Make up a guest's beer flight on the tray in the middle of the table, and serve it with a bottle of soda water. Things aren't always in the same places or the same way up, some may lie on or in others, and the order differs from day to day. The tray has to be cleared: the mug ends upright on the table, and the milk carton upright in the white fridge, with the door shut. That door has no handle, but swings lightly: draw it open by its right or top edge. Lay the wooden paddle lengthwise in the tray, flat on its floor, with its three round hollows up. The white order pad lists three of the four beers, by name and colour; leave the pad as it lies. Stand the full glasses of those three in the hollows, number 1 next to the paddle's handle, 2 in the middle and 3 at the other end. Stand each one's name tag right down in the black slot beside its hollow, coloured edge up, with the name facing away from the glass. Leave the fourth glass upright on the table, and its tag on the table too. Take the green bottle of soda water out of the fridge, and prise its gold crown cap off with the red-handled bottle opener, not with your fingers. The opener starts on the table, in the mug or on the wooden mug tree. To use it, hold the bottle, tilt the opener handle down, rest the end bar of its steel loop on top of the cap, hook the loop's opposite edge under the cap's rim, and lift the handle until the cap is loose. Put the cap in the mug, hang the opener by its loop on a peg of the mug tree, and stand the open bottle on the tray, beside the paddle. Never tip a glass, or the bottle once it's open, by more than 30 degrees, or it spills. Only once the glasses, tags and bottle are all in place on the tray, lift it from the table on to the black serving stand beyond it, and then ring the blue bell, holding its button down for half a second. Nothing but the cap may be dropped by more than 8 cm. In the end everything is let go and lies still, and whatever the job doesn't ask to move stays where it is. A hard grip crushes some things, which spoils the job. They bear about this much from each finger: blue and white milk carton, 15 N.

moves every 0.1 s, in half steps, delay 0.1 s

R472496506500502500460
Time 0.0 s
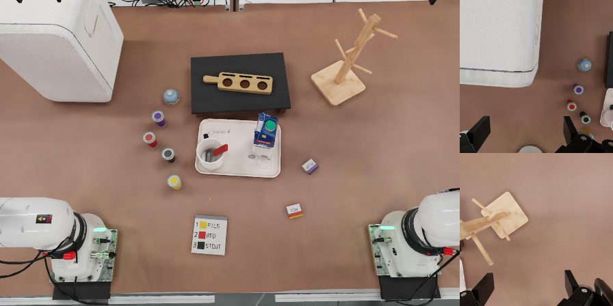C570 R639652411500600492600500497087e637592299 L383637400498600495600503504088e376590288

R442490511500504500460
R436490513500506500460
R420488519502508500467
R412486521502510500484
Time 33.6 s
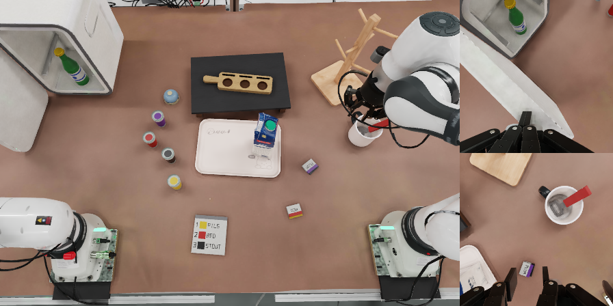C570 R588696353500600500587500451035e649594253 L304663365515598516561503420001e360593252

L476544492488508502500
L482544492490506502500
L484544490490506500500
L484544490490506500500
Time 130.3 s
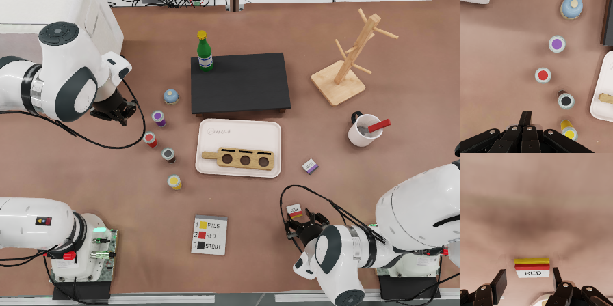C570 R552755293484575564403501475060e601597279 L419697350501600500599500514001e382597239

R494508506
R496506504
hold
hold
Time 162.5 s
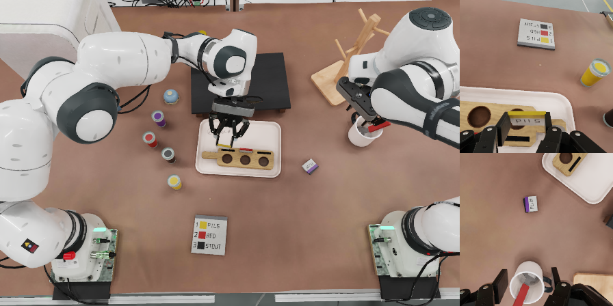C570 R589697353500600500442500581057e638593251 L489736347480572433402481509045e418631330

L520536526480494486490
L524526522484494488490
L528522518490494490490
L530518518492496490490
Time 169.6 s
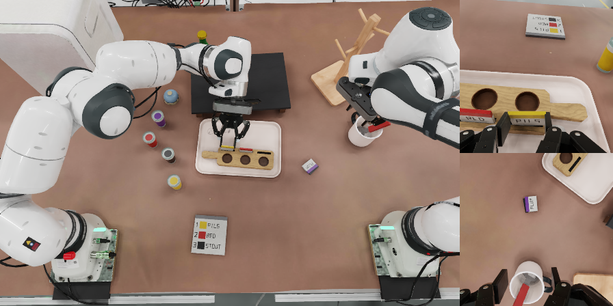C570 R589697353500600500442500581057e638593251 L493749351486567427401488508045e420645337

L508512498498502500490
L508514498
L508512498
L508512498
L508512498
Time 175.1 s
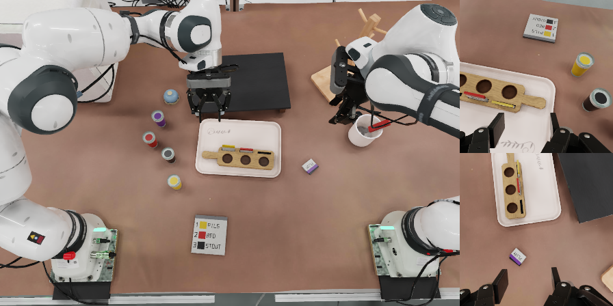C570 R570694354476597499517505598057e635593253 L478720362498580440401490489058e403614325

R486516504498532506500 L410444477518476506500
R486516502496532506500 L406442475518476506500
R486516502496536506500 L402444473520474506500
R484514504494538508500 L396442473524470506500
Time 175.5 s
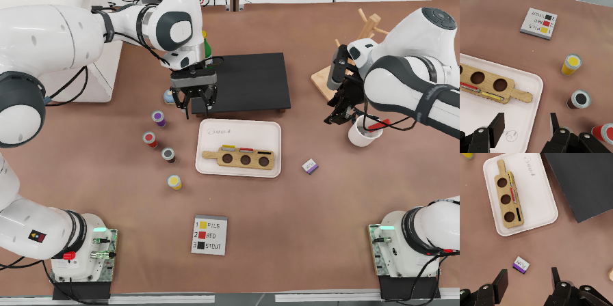C570 R567695354472596500532509594057e634593253 L467712362501586449403489479058e395602313

R488514504496532506500 L410452471520474504500
R490514504496534506500 L406452467520474504500
R488516504494536506500 L402454465522472504500
R488518502494540506500 L396454465524468506500
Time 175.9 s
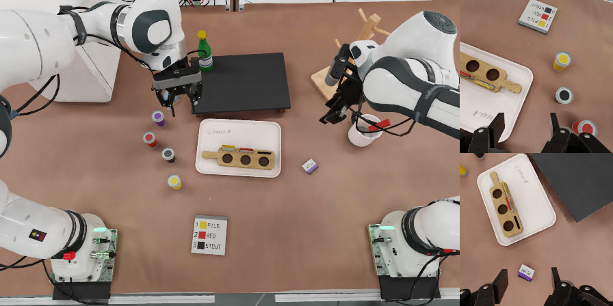C570 R565696355469595501543513589057e634593253 L459706362503590457405489470058e390595302

R488518502494542508500 L388454463528466506500
R488520504492544508500 L382456459530464506500
R490518504492542508500 L386462457530468506500
R492518504492544508500 L382468453530466508500
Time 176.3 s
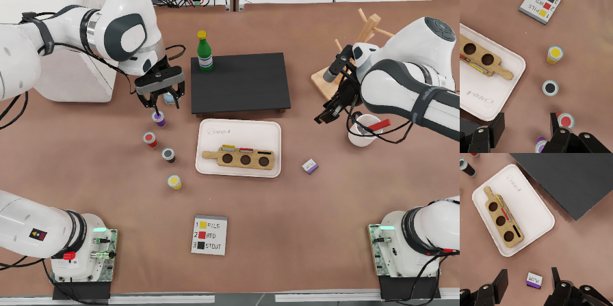C570 R563697355465594503557519580057e633593252 L447700360506595469411491456058e383590286

R492520504492548508500 L378476451532466510500
R494520502492542506500 L392484455528470510500
R494522502490546506500 L390494455528470512500
R494522502488550508500 L390500455530470512500
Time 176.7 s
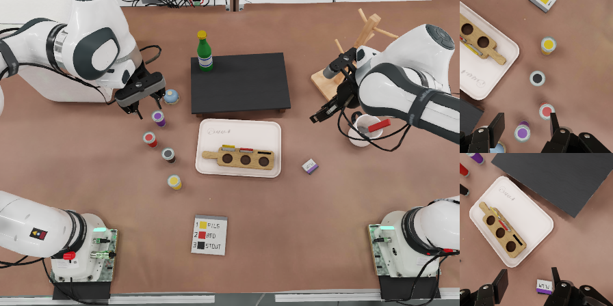C570 R560699355462592505571526565057e633593252 L434695356506599484418495442058e376589266

R494524504488556510500 L396506457528472512500
R496526504486558510500 L402510459526474512500
R500528504486560510500 L418510463522480510500
R500528502486560510500 L430510469518482508500
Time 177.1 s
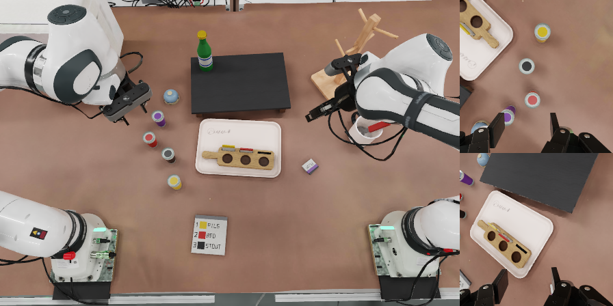C570 R558701356458591508582534546057e632593252 L426695352503600493425498434058e372591254

R502528502484560510500 L446510478512488506500
R504528500484558508500 L456508484510490506500
R506530500484558508500 L464508488508492504500
R506530500484558510500 L468506490506494504500
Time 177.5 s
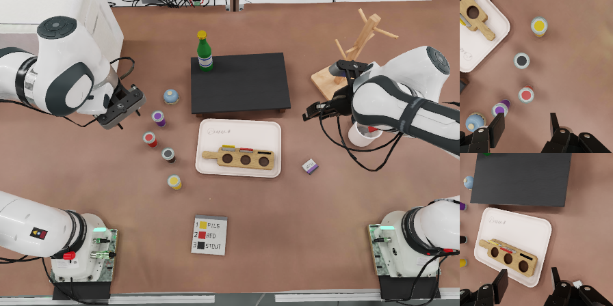C570 R557704356456589512589542517057e631593251 L422696350502600498427500431058e370593247

R508532500484560510500 L468506490506494504500
R510532500482560510500 L468506490506494504500
R510534498482560508500 L472504490506494504500
R510534496482558508500 L480500492
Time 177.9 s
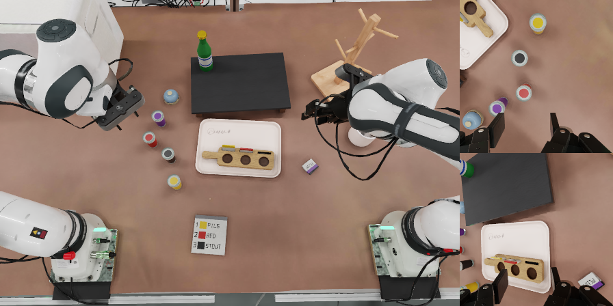C570 R557707356455588516588547492057e630594251 L420697350500600498428499430058e370594246

R512534494482558508500 L490496496
R514534494482558508500e490502498 L496496498
R516536492482558508500
R516536492482558508500 L504500502
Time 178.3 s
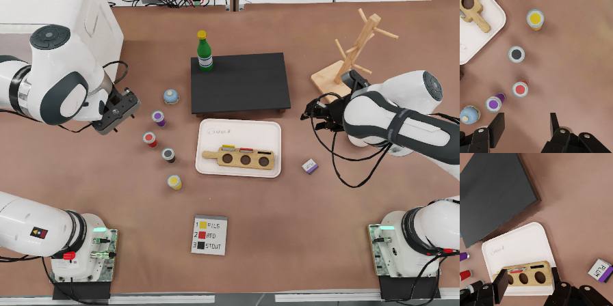C570 R557711355455587520580549465057e629594251 L418697349500600501429500429058e369595242

R520536494482558508500 L504502504
R522536494482560508500 L504502504
R524538492482560506500 L504502504
R526538490482558506500 L504502504
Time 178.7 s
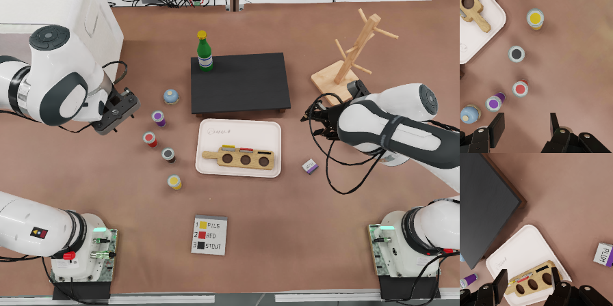C570 R557715354456587524562548438057e627594252 L418696349499600501429501429058e369596241

R526538488482558506500 L504502504
R528538488482558508500 L504502504
R528538486482558506500 L504502504
R528540484482558506500 L504502504
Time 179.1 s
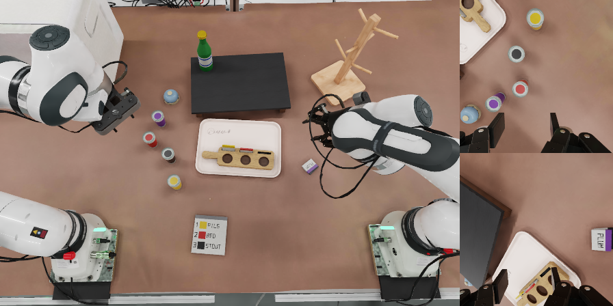C570 R559719352458587526544545422057e626593253 L418696349499600501429501429058e369596241

R528540482482558506500 L504500504
R528540480482558506500 L504500504
R528540478482558506500 L502498502
R528540476482558506500
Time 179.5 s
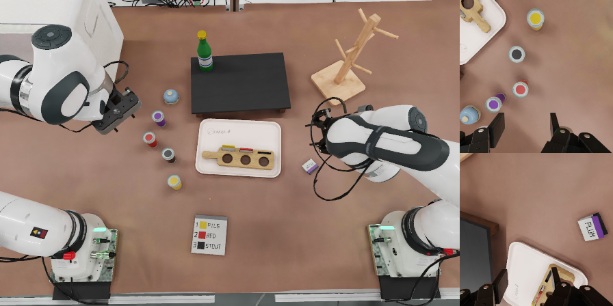C570 R561724350462588528516536408057e624593257 L418697349499600501429500429058e370595243

R528538474482558504500
R526538474482558504500
R524538472482558504500
R524538470482558504500
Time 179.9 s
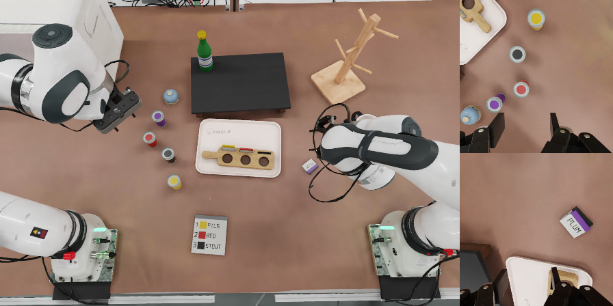C570 R563729347466589529493528404057e623592261 L418697350499600501429500429058e370595243

R524540468482558504500
R524540468482558504500
R524540466482558504500
R524542468482558504500
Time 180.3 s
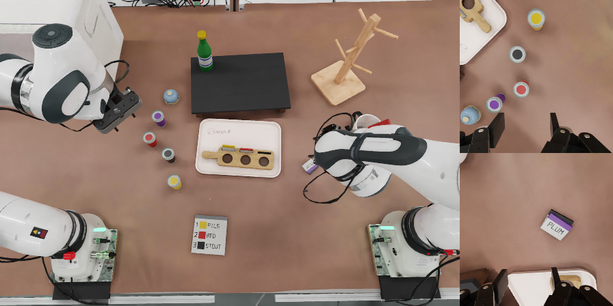C570 R565735341470591528464517408057e620591268 L418697350499600501429500429058e370595243

R526542470482560502500
R528542474484558502500
R526530484488544500500
R526524488490540500500e476506518
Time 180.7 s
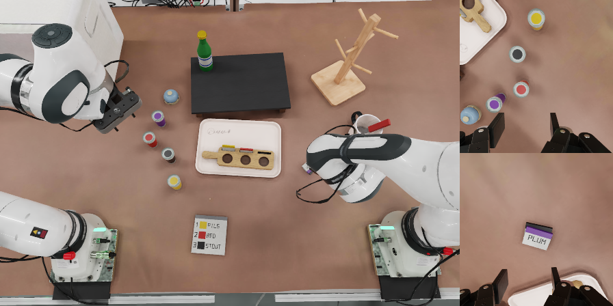C570 R566741336475593526442507419057e616592272 L418697350499600501429500429058e370595243

R526520488492538500500
R526520486492536498500
R526514490494528498500
R526512492496524498500
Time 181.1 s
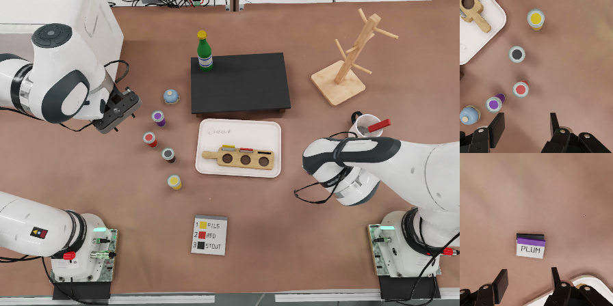C570 R567744334477594525432503427057e613593273 L418697349499600500429500429058e370595243

R526512492496524498500
R526514490496524498500
R524512492496520496500
R526510494498518496500e492502508
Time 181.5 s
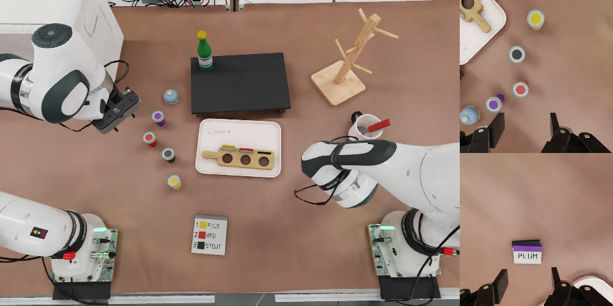C570 R567746332478595524425499434057e611593273 L418697349499600500429500429058e370595243

R528510498498516496500
R526506500500514496500
R524502502500512496500
R522502500502510496500
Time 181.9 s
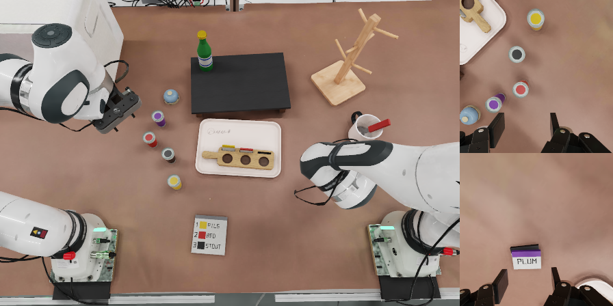C570 R568747332479595523423498437057e610594274 L418697349499600500429500429058e370595243

R522500500502508494500
R522500500502508494500e502500502
R522500502502506494500
R520500500502504496500
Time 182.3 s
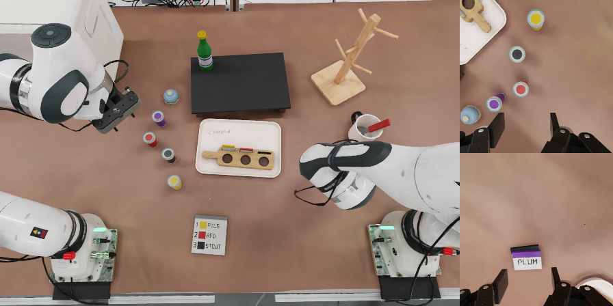C570 R568747332480595524420499439057e610594274 L418696349499600501429500429058e370595243

R520502498
R516502496
R510502496
R504500498
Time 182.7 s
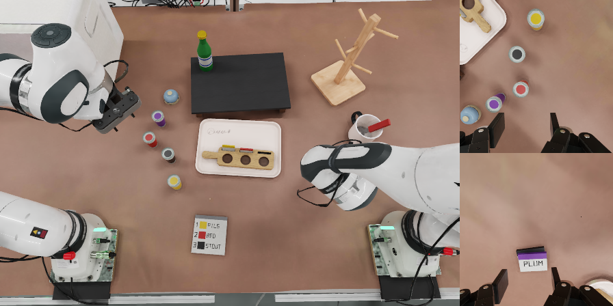C570 R570747332482595525420500440057e610594274 L418696349499600501429500429058e370595243

Re502500504
hold
hold
R494498502
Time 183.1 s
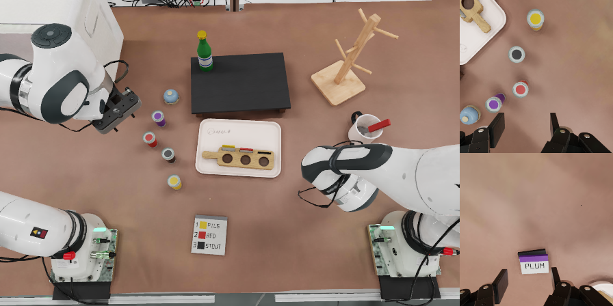C570 R571747332482595525420500441057e610594273 L418697349499600500429500429058e370595243

R494498504
R494498504
R494498506
R496498504
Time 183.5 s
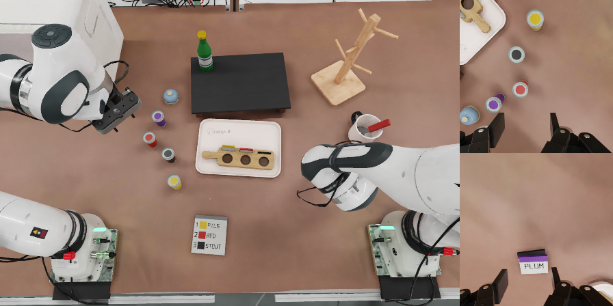C570 R571747332482595525420501440057e610594274 L418697349499600500429500429058e370595243

hold
hold
R500502496
hold
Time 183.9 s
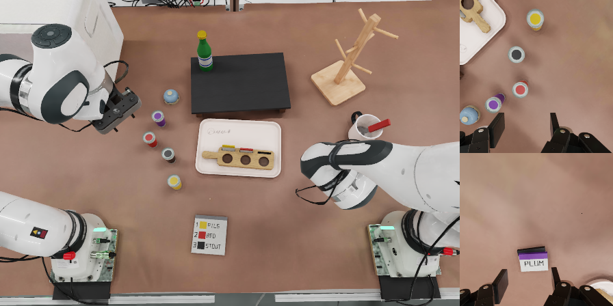C570 R570747332482595525420500440057e610594274 L418697349499600500429500429058e369595243

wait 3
R498516502
R494530506500498500500
R494536508
R498538520
R502538526506500494500e423544421
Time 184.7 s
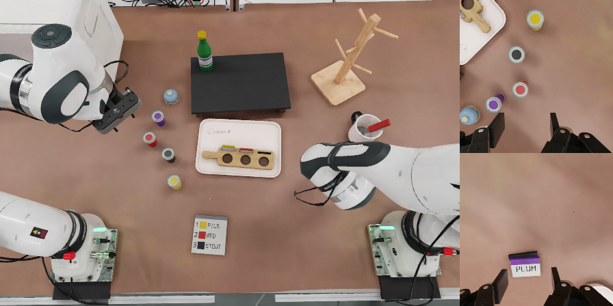C570 R568749330479595521421497439057e608595273 L418697349499600500429500429058e369595243

R502534528508500494500
R502532526508502494500
R502530526506504496500
R502528524506504496500
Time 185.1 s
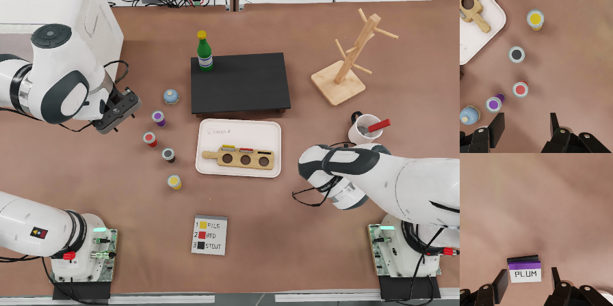C570 R568753331480595522422498437057e602598267 L418697349499600500429500429058e369595243

R502528524506504496500
R502526524506504496500
R502522522506504496500
R504518520504504496500
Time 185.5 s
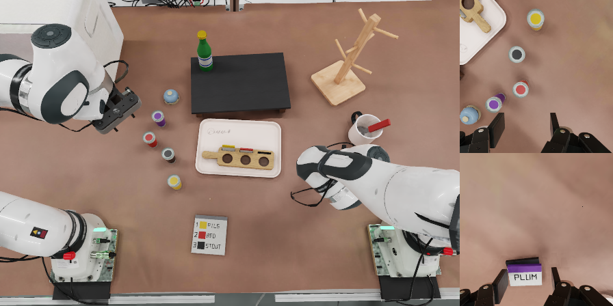C570 R568755332480595522422498437057e598600264 L418697349499600501429500429058e369595243

R504514518504504498500
R504512516504504498500
R504512516
R504512516
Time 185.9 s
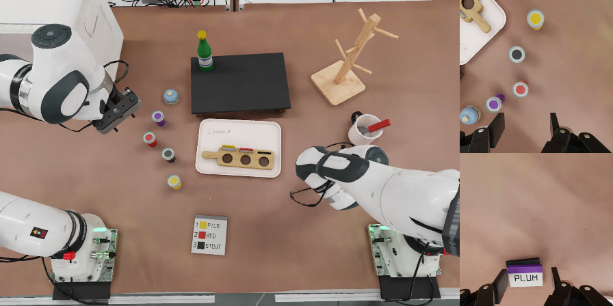C570 R568756332480595522422498437057e597601263 L418697349499600501429500429058e369595243

R506510518504504496500
R508508518506504496500
R508504514504502496500
R508504508
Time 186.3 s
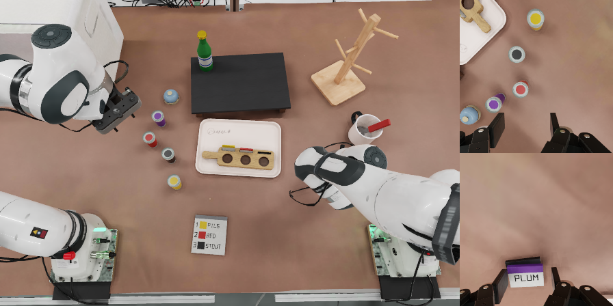C570 R567757334480595523421499439057e595603260 L418697349499600501429500429058e369595243

R504502502
hold
R500498496
R498496496
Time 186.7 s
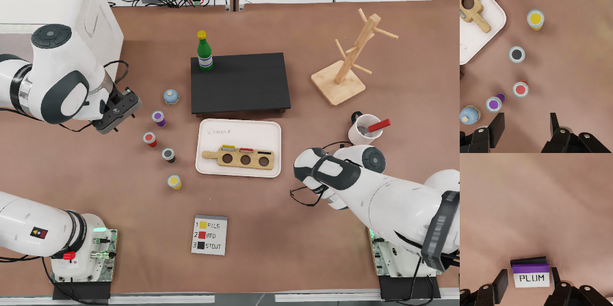C570 R568757335482595525421501439057e593605258 L418697349499600501429500429058e369595243

R498496496
R498496496
R500496496
R500496496
R500496496
R500496496
R500496496
R500496494
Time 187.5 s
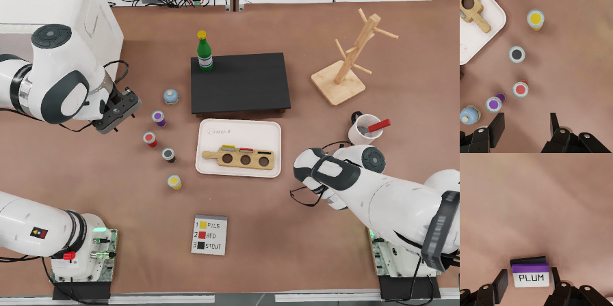C570 R568757335482595525421501439057e593604258 L418697349499600501429500429058e369595243

R500498496
R502498496
R504498498
R506498500
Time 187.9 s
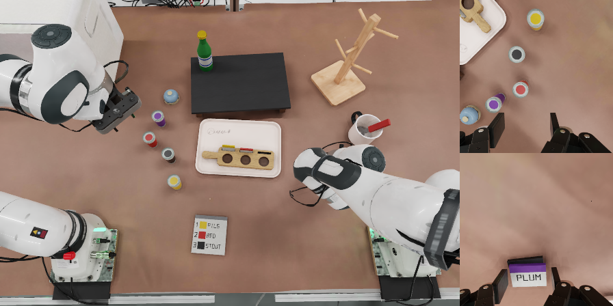C570 R567757334481595524421500439057e593604259 L418697349499600501429500429058e369595243

R506500500
R504500500
hold
hold
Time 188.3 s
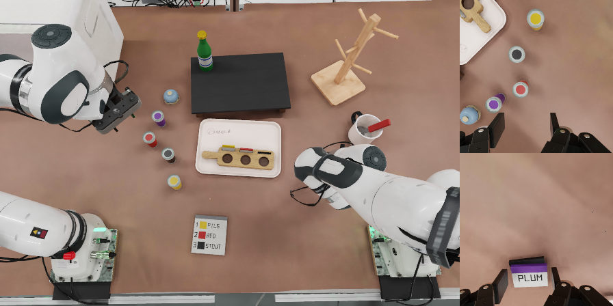C570 R568757334481595524421500439057e594604260 L418697349499600501429500429058e369595243

hold
hold
R500500500502498500460
R500500500502498500460
R500500500502498500460
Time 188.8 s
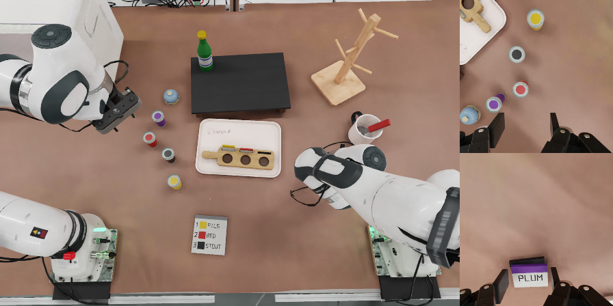C570 R568757334481595524421500439050e594604259 L418697349499600501429500429058e369595243

R500500502502500500460
R500500502502500500460
R500500504502500500460
hold
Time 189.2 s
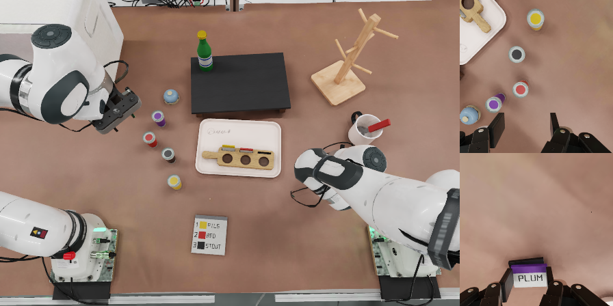C570 R568757334481595524421500438044e594604259 L418697349499600501429500429058e369595243

hold
hold
hold
hold
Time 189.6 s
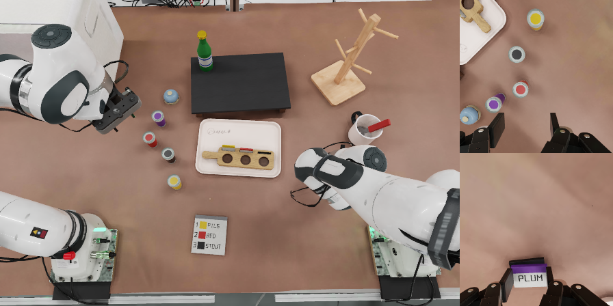C570 R568757334481595524421500438044e594604259 L418697349499600501429500429058e369595243

hold
hold
hold
hold
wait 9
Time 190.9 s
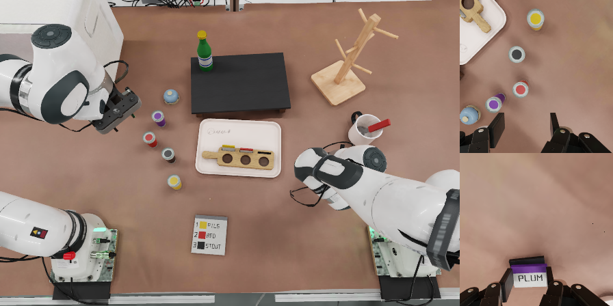C570 R568757334481595525421500439044e594604259 L418697349499600501429500429058e369595243

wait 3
R506486502
R514472506
R536472524
R554478534
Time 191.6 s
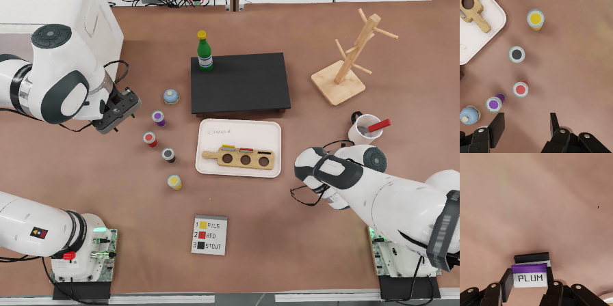C570 R569755337482595527421503439044e594604259 L418697349499600501429500429058e369595243

R560490529490498502490
R566500525488498502490
R560508517486496504490
R554512512486496504490
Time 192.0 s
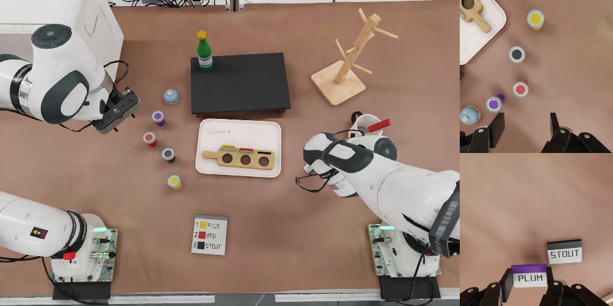C570 R577752345483594530420505440044e595603261 L418697349499600501429500429058e369595243

R538512502486496504490e523476558
R532516500486496502490e514484552
R526520498488496502490
R524520496488496504490
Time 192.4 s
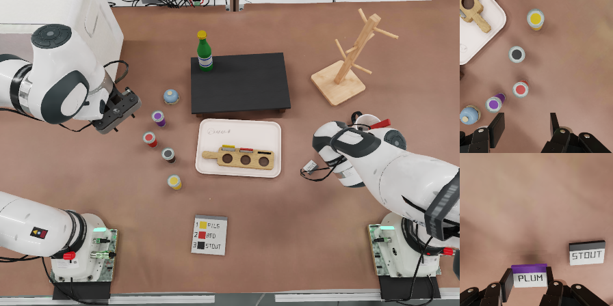C570 R582752349483594529421505439044e594602264 L418697349499600501429500429058e369595243

R520524492488498502490e496498532
R518526490490498502490
R514530488492498500490
R512532488492498500490
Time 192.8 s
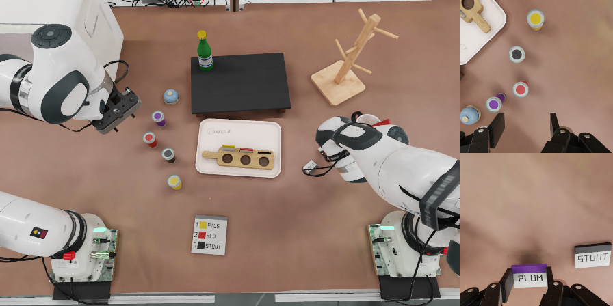C570 R583754349481595527421502439044e593603266 L418697349499600501429500429058e369595243

R512532492e470518506
R512530494
R510524498
R506516500
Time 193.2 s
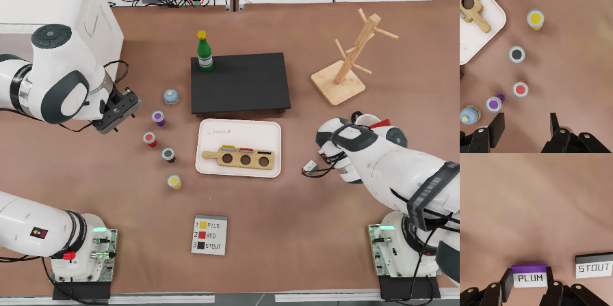C570 R584757348482595525421501438044e591604265 L418697349499600501429500429058e369595243

R504512500
R502510500
R502510498
R502510498
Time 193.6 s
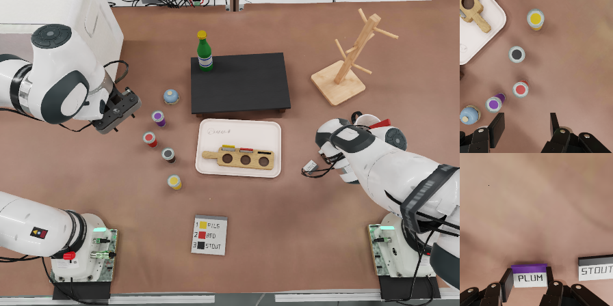C570 R585758348482595525421502438044e589605265 L418697349499600501429500429058e369595243

R504508498
R504506498
R504506496
R504506494
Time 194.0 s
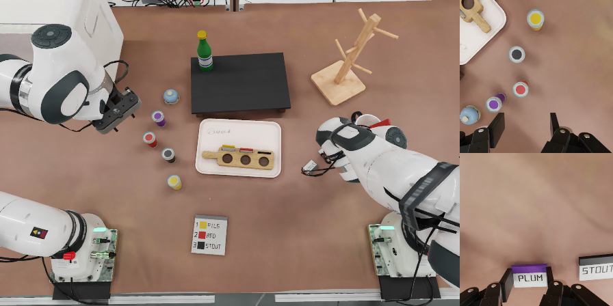C570 R585758349482595525421501438044e589605266 L418697349499600501429500429058e369595243

R504506494
R504506494498500500514
R504506494498500500513
R504506494498500500513
R504506496498500500508
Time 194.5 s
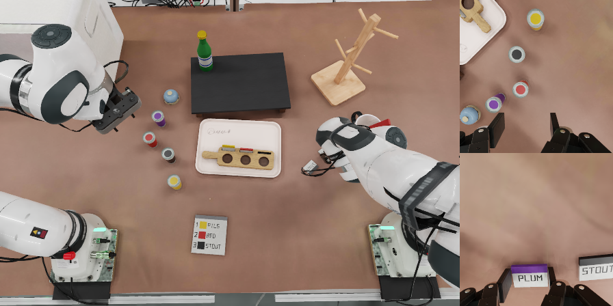C570 R585758348482595525421501438058e589606266 L418697349499600501429500429058e369595243

R504504498
hold
hold
hold
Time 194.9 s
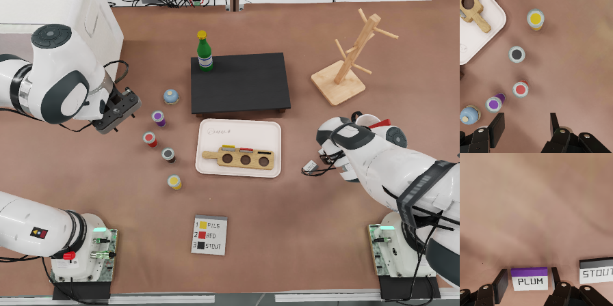C570 R585759348482595524421500438057e589605266 L418697349499600501429500429058e369595243

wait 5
R500484498
R500470498
R498460498
R496454492
R494464484494498504500
R494476478492500504500
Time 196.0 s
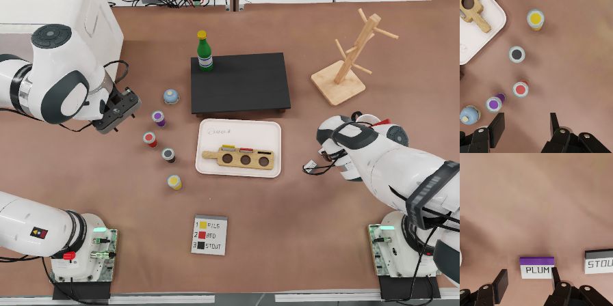C570 R586754351483595528422504438057e592604266 L418697349499600501429500429058e369595243

R496488476490500504500
R498492480492500504500
R498494484494500502500
R498492486
